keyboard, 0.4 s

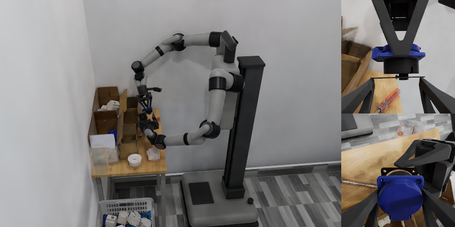R -133 1058 1598, 27 82 -50, -18 -47 -87, 49. L -126 1094 1571, -3 -14 99, 95 -32 -1, 56. Camera 1247, 0 56 83, 100 0 0

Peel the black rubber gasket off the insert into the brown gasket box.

R> a3 f11 w20 i5 q1 j2 x42 L> d4 f9 s2 l2 x3
